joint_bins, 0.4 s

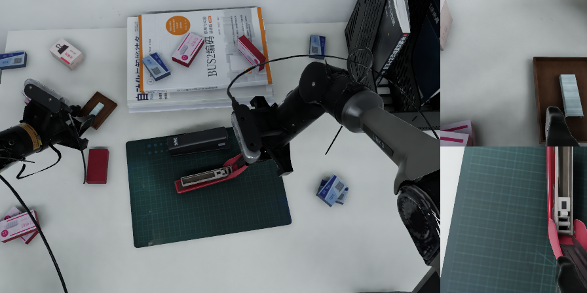R joints 22 107 -68 33 57 -104, 295 -76 92, -11 45 -89, 97 26 1, 25. L joints 14 116 -46 71 -40 -34, 410 250 31, 64 -46 -62, -58 -82 1, 31. Camera -3 -10 854, 38 -2 -93, -3 -100 0

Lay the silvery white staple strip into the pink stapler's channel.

128 128 128 128 128 128 56 124 135 123 122 129 131 75
